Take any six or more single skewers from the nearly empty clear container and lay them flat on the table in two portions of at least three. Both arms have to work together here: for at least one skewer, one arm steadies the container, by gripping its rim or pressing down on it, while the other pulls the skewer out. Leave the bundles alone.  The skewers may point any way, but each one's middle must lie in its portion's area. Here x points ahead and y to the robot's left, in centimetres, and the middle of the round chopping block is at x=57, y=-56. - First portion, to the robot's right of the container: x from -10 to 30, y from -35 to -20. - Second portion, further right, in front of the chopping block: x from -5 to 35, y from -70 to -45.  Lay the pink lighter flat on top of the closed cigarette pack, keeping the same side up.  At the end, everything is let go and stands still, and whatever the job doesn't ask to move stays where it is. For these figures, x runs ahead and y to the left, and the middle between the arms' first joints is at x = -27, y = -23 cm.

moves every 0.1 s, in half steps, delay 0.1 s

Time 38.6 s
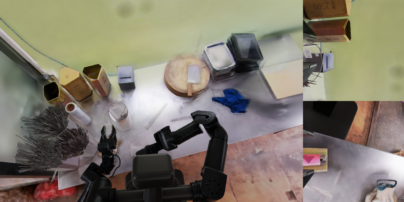C567 R484821282455587478456500590055e576727309 L433758320489514598599500511040e400756190

R575440451
R577440451
R575440451
R544464473
R515488494
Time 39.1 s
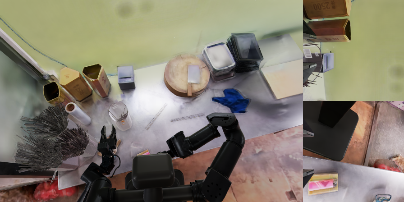C567 R501807270455587478456500590055e593718304 L433758320489514598599500511040e400756190

R504500502
hold
hold
hold
hold
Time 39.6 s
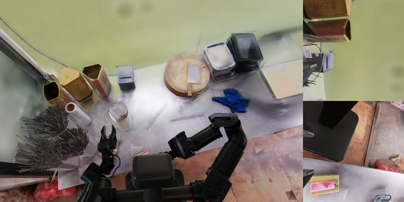C567 R502806270455587478456500590055e595717303 L433758320489514598599500511040e400756190

hold
hold
hold
hold
hold
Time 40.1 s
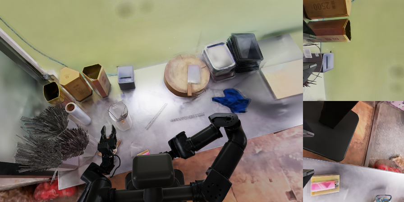C567 R502806270455587478456500590055e595716303 L433758320489514598599500511040e400756190

hold
hold
hold
hold
hold
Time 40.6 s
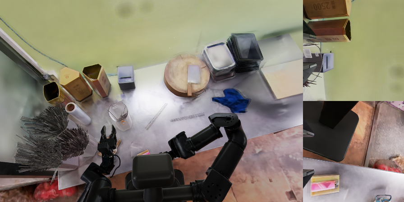C567 R502806270455587478456500590055e595716303 L433758320489514598599500511040e400756190

done
